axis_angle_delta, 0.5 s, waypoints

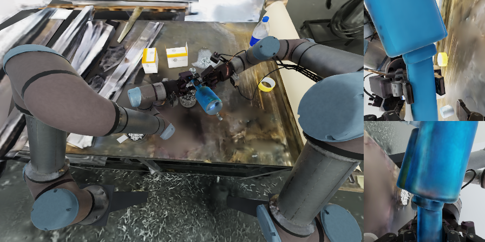R 517 -17 222, -42 88 -24, 0 26 97, 36. L 555 -14 209, 47 -87 -17, -5 16 -99, 77. Camera 71 23 760, 44 4 -90, 5 -100 -2

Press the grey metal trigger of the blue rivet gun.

right position: 0.0 0.0 0.0; gripper: 0.0
left position: 0.2 -0.4 -0.1; rotation: 0.94 0.35 -0.02 0.1; gripper: 4.1
